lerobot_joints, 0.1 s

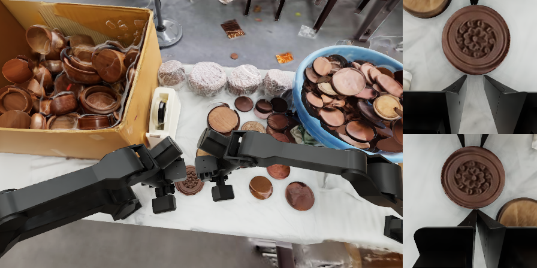R joints 7 147 125 -48 -11 -27, 111 166 14, -10 40 -91, 97 25 0, 0. L joints -1 46 17 -45 7 25, 78 279 14, 8 -28 -96, -96 -26 0, 24. Camera -60 178 657, 44 3 -90, 9 -100 1
{"right_j1.pos": 7.5, "right_j2.pos": 146.5, "right_j3.pos": 125.5, "right_j4.pos": -47.6, "right_j5.pos": -11.1, "right_j6.pos": -26.5, "right_grip.pos": 0, "left_j1.pos": -0.7, "left_j2.pos": 46.4, "left_j3.pos": 16.9, "left_j4.pos": -45.2, "left_j5.pos": 7.0, "left_j6.pos": 24.7, "left_grip.pos": 27}

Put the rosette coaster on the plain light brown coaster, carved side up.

{"right_j1.pos": 7.8, "right_j2.pos": 146.6, "right_j3.pos": 125.7, "right_j4.pos": -47.2, "right_j5.pos": -11.3, "right_j6.pos": -26.3, "right_grip.pos": 0, "left_j1.pos": -0.3, "left_j2.pos": 46.2, "left_j3.pos": 17.6, "left_j4.pos": -45.8, "left_j5.pos": 7.5, "left_j6.pos": 24.6, "left_grip.pos": 28}
